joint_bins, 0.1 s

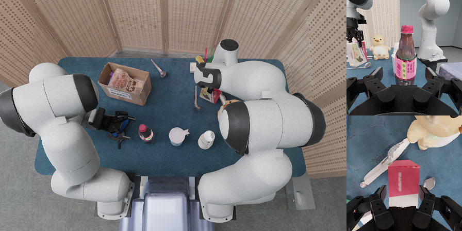R joints 4 9 -2 -136 0 145 74, 506 -232 130, 0 0 -100, -89 46 0, 64. L joints -6 22 33 -150 -56 80 133, 255 172 148, -17 -98 -11, -99 17 0, 85. Camera -15 -27 1081, 35 0 -94, 3 -100 1

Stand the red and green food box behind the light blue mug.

128 128 128 128 128 128 128 192 128 127 129 128 129 128 127 254
